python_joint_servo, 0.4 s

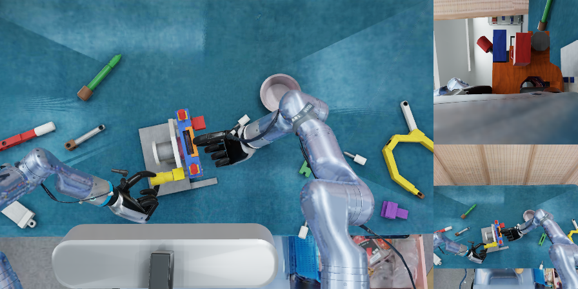R joints 87 -91 -9 -30 11 -67 70, 401 19 161, 18 98 1, 0 1 -100, 35, tips -17 92 118, -34 117 143, -35 76 91, -47 74 74, -61 70 60. L joints -75 -68 13 -81 -16 -48 -110, 317 116 120, 72 -47 -51, -64 -17 -75, 27, tips 9 95 118, 30 114 145, 31 83 91, 43 84 73, 56 79 58. Camera 235 -33 1152, 16 0 -99, 1 -100 0
right.servo_j([1.522, -1.583, -0.151, -0.529, 0.189, -1.165, 1.228])
right.gripper.move(0.035)
right.move_thumb(-0.017, 0.092, 0.118)
right.move_index(-0.034, 0.117, 0.143)
right.move_middle(-0.035, 0.076, 0.091)
right.move_ring(-0.047, 0.074, 0.074)
right.move_little(-0.061, 0.070, 0.060)
left.servo_j([-1.306, -1.184, 0.220, -1.407, -0.286, -0.842, -1.918])
left.gripper.move(0.027)
left.move_thumb(0.009, 0.095, 0.118)
left.move_index(0.030, 0.114, 0.145)
left.move_middle(0.031, 0.083, 0.091)
left.move_ring(0.043, 0.084, 0.073)
left.move_little(0.056, 0.079, 0.058)

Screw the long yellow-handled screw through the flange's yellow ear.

right.gripper.move(0.000)
right.move_thumb(-0.017, 0.092, 0.119)
right.move_index(-0.034, 0.116, 0.143)
left.servo_j([-1.031, -1.103, -0.056, -1.920, -0.274, -0.038, -1.535])
left.gripper.move(0.000)
